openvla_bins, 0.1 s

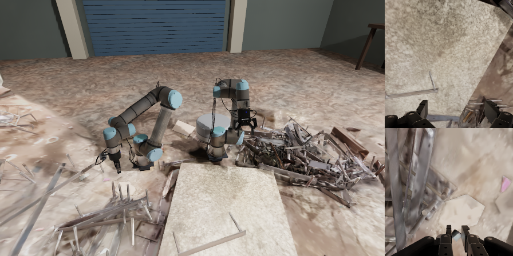R -493 286 1413, 0 85 53, -46 -47 75, 19. L 324 49 1288, 8 99 6, 99 -9 13, 88. Camera 1206, 0 -85 -53

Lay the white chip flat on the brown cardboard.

127 145 141 128 128 128 0 128 128 128 128 128 128 255
